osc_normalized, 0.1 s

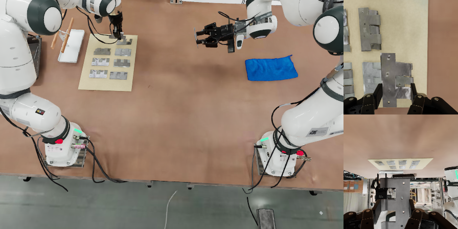R 484 -115 214, -1 95 -30, -100 -1 2, 51. L 599 325 84, 0 4 -100, 100 0 0, 51. Camera -285 1 1067, 37 0 -93, 4 -100 2

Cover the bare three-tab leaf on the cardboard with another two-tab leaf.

[0.007, 0.077, 0.009, 0.052, 0.086, -0.014, 0.29, 0.004, -0.010, -0.057, 0.000, 0.000, 0.000, 0.29]
